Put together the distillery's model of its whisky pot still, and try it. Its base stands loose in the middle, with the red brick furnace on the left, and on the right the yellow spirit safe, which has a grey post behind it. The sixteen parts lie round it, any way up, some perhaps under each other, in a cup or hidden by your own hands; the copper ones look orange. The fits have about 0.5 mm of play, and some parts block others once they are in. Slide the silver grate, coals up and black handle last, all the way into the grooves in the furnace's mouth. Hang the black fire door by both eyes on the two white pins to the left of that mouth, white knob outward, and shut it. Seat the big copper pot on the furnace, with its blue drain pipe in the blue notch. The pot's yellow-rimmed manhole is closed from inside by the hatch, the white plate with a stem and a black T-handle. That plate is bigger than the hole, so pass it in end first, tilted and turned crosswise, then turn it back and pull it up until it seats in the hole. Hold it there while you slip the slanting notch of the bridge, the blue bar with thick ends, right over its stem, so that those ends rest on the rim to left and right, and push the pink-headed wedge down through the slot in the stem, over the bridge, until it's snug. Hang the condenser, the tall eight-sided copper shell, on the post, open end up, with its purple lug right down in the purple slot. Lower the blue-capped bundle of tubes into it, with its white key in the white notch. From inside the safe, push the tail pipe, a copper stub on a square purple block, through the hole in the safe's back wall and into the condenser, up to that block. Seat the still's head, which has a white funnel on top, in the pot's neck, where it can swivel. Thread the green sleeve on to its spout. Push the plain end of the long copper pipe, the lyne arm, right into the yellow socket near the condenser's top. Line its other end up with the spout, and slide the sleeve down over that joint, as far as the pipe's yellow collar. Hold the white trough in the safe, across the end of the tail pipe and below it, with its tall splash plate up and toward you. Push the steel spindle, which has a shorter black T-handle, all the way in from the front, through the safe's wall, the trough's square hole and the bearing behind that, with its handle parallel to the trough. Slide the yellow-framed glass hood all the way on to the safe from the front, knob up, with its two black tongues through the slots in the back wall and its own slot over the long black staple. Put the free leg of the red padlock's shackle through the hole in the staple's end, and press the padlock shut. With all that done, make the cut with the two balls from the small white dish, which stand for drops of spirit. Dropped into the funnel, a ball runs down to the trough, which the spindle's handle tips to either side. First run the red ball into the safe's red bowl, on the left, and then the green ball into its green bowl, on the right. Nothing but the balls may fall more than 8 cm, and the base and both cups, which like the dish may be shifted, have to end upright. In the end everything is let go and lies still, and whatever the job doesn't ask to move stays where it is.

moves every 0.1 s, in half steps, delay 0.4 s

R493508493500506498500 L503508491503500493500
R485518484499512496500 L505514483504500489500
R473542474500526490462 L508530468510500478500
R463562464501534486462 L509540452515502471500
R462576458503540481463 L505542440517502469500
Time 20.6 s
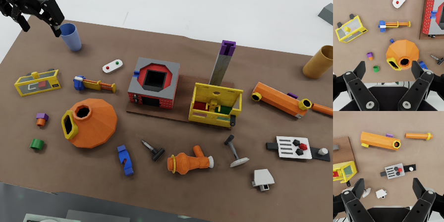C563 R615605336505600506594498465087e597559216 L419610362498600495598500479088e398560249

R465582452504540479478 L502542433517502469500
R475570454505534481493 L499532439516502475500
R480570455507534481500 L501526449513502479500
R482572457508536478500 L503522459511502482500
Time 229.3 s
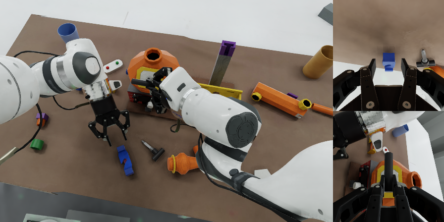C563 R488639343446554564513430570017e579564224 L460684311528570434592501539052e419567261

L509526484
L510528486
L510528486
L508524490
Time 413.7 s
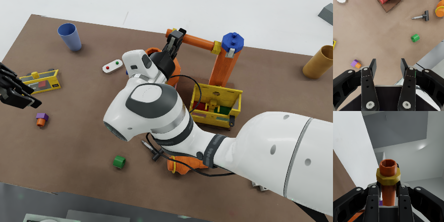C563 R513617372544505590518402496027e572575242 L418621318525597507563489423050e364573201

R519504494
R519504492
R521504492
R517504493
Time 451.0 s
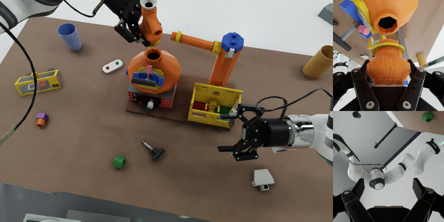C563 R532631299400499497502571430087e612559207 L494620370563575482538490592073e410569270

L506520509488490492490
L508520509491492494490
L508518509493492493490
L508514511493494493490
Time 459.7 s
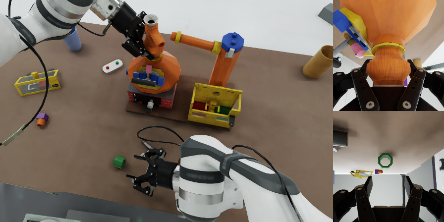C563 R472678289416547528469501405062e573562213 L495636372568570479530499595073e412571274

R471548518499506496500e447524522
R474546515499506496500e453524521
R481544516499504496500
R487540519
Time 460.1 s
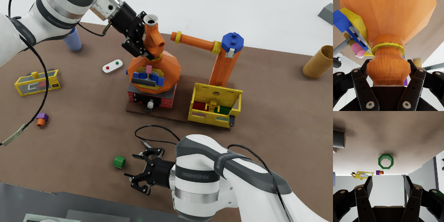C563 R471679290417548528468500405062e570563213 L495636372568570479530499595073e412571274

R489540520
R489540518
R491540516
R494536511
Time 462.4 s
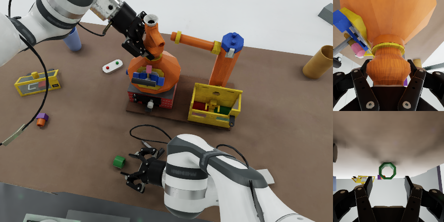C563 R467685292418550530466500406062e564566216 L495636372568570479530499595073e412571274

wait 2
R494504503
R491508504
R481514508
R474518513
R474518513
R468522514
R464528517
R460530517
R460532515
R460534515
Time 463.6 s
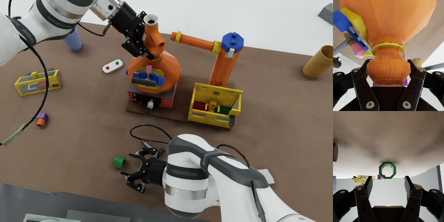C563 R467685292418549530466500406062e564566216 L495636372568570479530499595073e412571274

R458534514
R462532513
R465528510
R471524509
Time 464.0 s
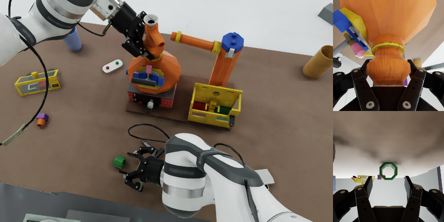C563 R465685294418549530466500406062e562567217 L495636372568570479530499595073e412571274

R473522507
R475520507
R477520506
R479520506
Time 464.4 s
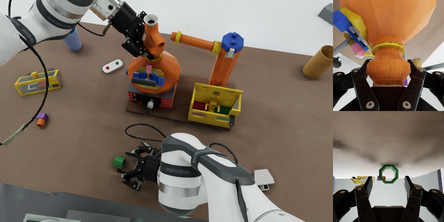C563 R463687294418549530466501406062e560568217 L495636372568570479530499595073e412571274

R485518505
R490512502
R496504501
R500496500
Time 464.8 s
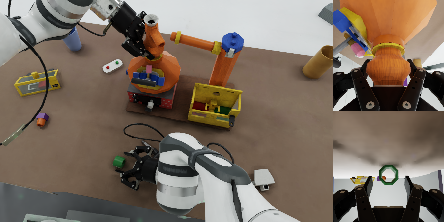C563 R462688295418549530466501406062e559569218 L495636372568570479530499595073e412571274

R504492499
R506492499
R506492497
R506492497
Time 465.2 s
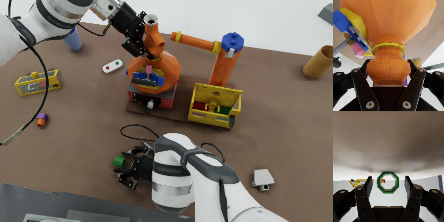C563 R460691295419550530466500406062e556571218 L495636372568570479530499595073e412571274

R506492497
R506492497
R506492497
R506494497
R508496497
R508500497
R508502497
R506502497
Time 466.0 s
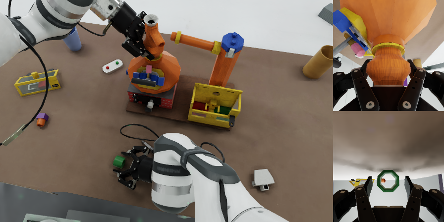C563 R459690296418550530466500406062e556571218 L495636372568570479530499595073e412571274

hold
hold
hold
hold
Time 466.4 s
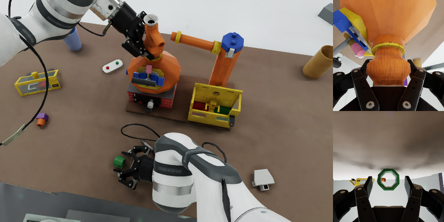C563 R460690295418549530465499406062e556570218 L495636372568570479530499595073e412571274

R498500500500498500460
R498500500500498500460
R498500500500498500460
R498500500500498500460
R498500500500498500463
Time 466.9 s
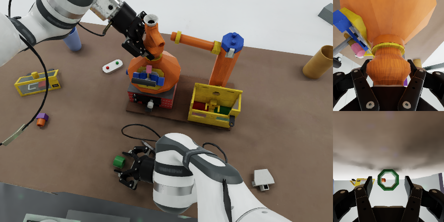C563 R460690295418550530465499406062e557570218 L495636372568570479530499595073e412571274

R498500500500498500463
R498500500500498500463
hold
hold
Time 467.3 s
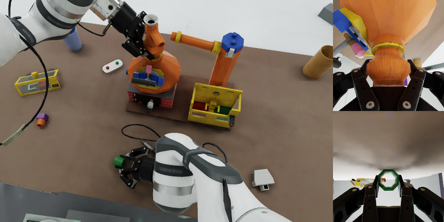C563 R460690295418550530465499406036e557570218 L495636372568570479530499595073e412571274

hold
hold
hold
hold
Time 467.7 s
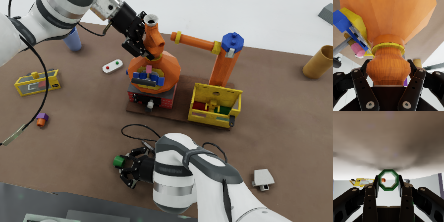C563 R460690295418550529466500406036e557570218 L495636372568570479530499595073e412571274

hold
hold
R500488502
R500474502
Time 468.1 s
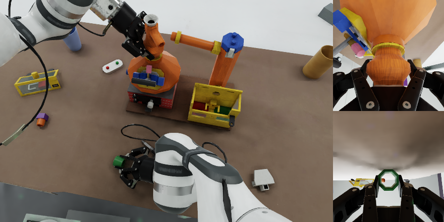C563 R460690295418550529466500406036e557570218 L495636372568570479530499595073e412571274

R506448509496506503490
R513428516495512505490
R530412533490518510490
R547404546488524512490
R568400561485528517490
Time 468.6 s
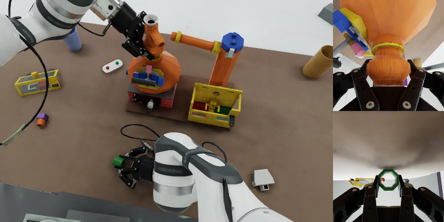C563 R460688295418549529467499406036e558570218 L495636372568570479530499595073e412571274

R583400566481528518490
R591398563479528520490
R592394560480528522490
R591390555480528524490
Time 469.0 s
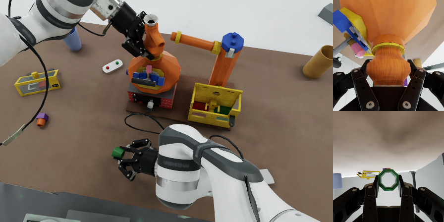C563 R461678300418547532460493408036e563567217 L495636372568570479530499595073e412571274

R588388549480528524490
R586388547480528524490
R584388548480526524490
R584390548480524524490
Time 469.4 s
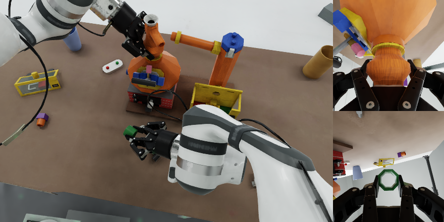C563 R474660313418540541448478418036e575562215 L495636372568570479530499595073e412571274

R584392550480524526490
R583398552480524526490
R579402555482524526490
R570416560484522523490
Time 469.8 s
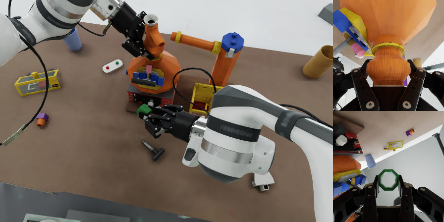C563 R486642323420534549441462429036e586559212 L495636372568570479530499595073e412571274

R560428564486520521490
R541450570487518519490
R523464573487516517490
R499478573490514514490
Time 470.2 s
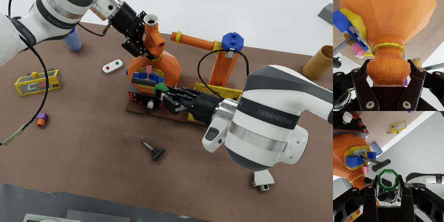C563 R498627332421527555440447440036e595558209 L495636372568570479530499595073e412571274

R483490572492512512490
R477502561495508507490
R472506558495508505490
R474506556497508505490
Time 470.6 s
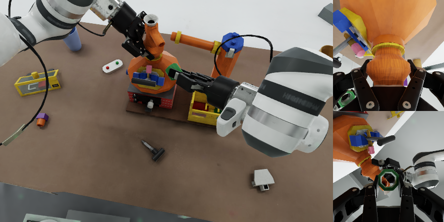C563 R506618340423522560442436450036e598558209 L495636372568570479530499595073e412571274

R477502551497510507490
R480500548499508504490
R482498544499508504490
R483498542499508504490
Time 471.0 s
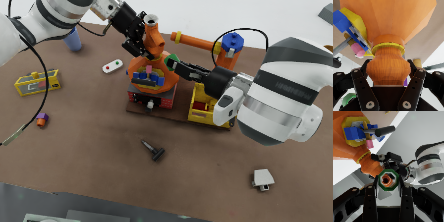C563 R504617346424521561444432453036e593558211 L495636372568570479530499595073e412571274

R486498537501506504490
R486500537501506504490
R486502537500506502490
R488502533500506502490
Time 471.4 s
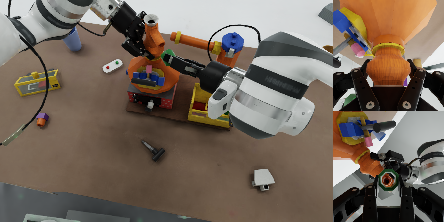C563 R502616350424521562444430455036e589559214 L495636372568570479530499595073e412571274

R489504528500506502490
R490504524
R492504522
R494504521
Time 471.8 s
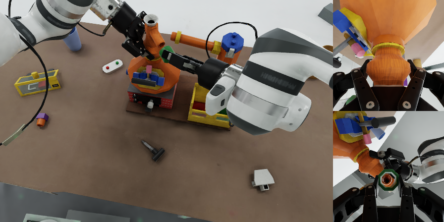C563 R501616352424520562445430455036e587559215 L495636372568570479530499595073e412571274

R494502521
R493504519
R492504514
R495502507
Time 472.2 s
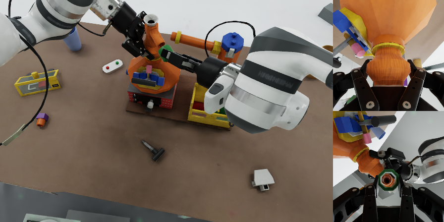C563 R501616353424520562444430455036e586560215 L495636372568570479530499595073e412571274

hold
hold
R503496495
R503496495
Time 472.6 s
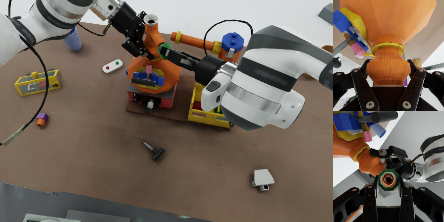C563 R500616355425520564444429457036e584560217 L495636372568570479530499595073e412571274

R501498494
R501498494
R501498494
R501498494
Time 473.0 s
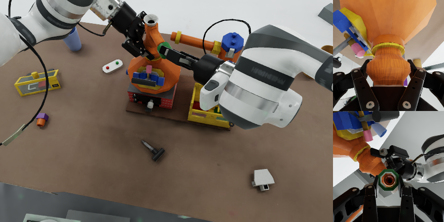C563 R500616356426520564444429457036e583561217 L495636372568570479530499595073e412571274

R503498493
R503498493
R503498493
R503498493
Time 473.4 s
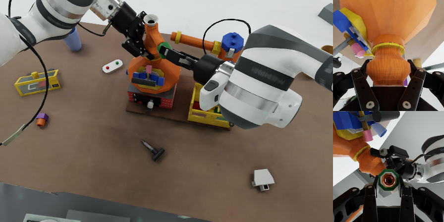C563 R499616356426520564444430456036e583561217 L495636372568570479530499595073e412571274

R503498493
R503500495
R501502496
R501504496
R501504496
R500502498
hold
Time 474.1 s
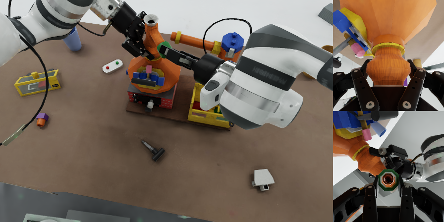C563 R500616356426519564444430456036e583560217 L495636372568570479530499595073e412571274

hold
hold
R499498504
R495496507
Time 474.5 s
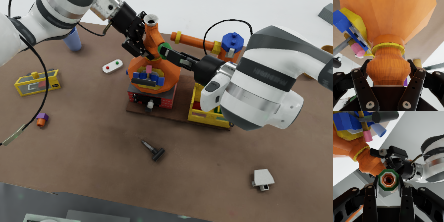C563 R500616355426519564444429456036e584560217 L495636372568570479530499595073e412571274

R494496511
R492494514502500502490
R492494514
R492494514
R495496515
R495496515
R497498515
R497500515
R496504513
R496506511
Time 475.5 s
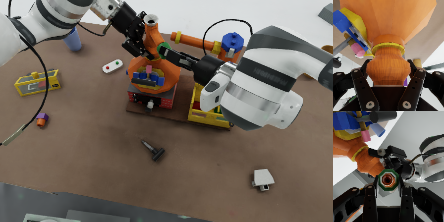C563 R499615355425518564445429456036e584560217 L495636372568570479530499595073e412571274

R496508509
R497506505
hold
hold
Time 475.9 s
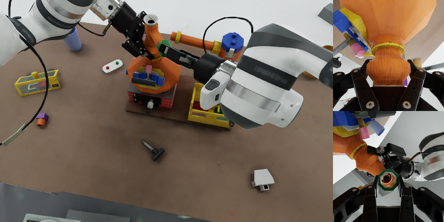C563 R499614356425518564445429455036e583560217 L495636372568570479530499595073e412571274

R504496499
R504496497
R504498497
R501498496
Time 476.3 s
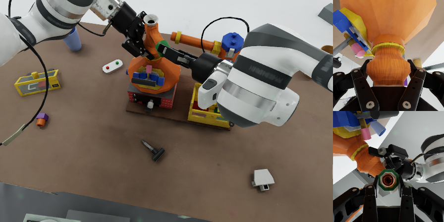C563 R498616357425518564444430455036e582561218 L495636372568570479530499595073e412571274

R501498496
R501498496
R501498496
R501498496
R501498496
R501498496
R501498496
R501498496
R501498496
R501498496
R501498494
R501498494
R501498494
R501498496
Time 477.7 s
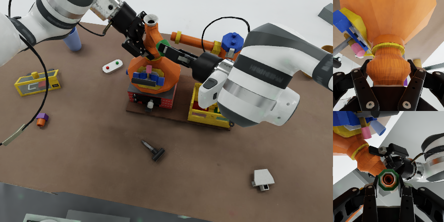C563 R499616358426518564444430456036e582561218 L495636372568570479530499595073e412571274

R501498496
R499498496
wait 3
R498504500
R498504500
R498504500
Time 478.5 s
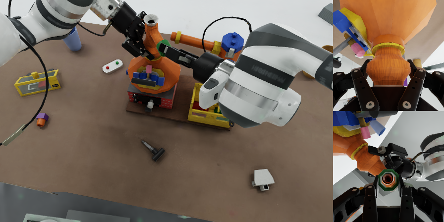C563 R499615357425518564445429456036e583561217 L495636372568570479530499595073e412571274

R498504500
R498504500
R498504500
R500504500
R500504502
R500504502
R500504502
R500504502
R500504502
R500504502
R500504502
hold
hold
hold
hold
R501502504
R501502504
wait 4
R497498505
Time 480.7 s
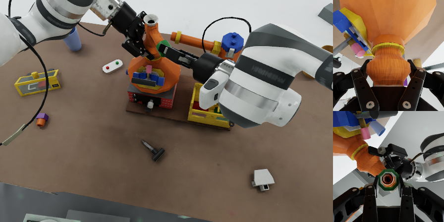C563 R499615357425518564445429456036e583561217 L495636372568570479530499595073e412571274

R497498505
R496496509
R494496511
R491494516
R489492518502500500490
R489492518
R491492518
R493494516
R494494513
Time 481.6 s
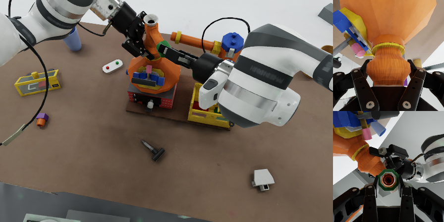C563 R499616357425519564444430455036e582561218 L495636372568570479530499595073e412571274

R496494511
R496494509
R496494509
R496494509
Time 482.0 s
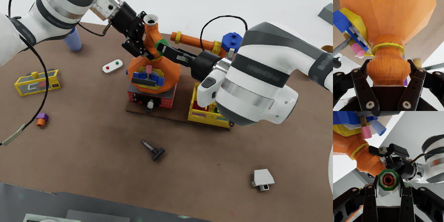C563 R498616358426519564444431455036e581561218 L495636372568570479530499595073e412571274

R497496507
R499496504
R500496502
hold
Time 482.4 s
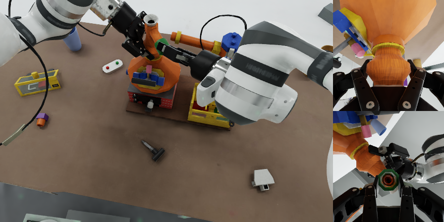C563 R498615359426519564444431455036e580561219 L495636372568570479530499595073e412571274

hold
hold
hold
hold
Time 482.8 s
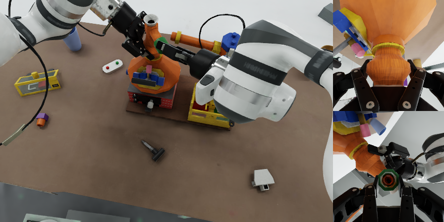C563 R497615360426519564444430455036e580562219 L495636372568570479530499595073e412571274

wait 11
R500498502
R499496504
R495496507
R494496511
R491496516
R489494520
R488494525
R487494527
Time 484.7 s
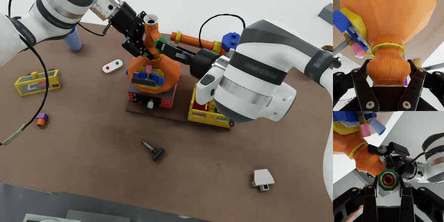C563 R497615360425518564444430455036e580562219 L495636372568571479530499596073e412571274

R485494527
R485494527
R485496527
R486496525
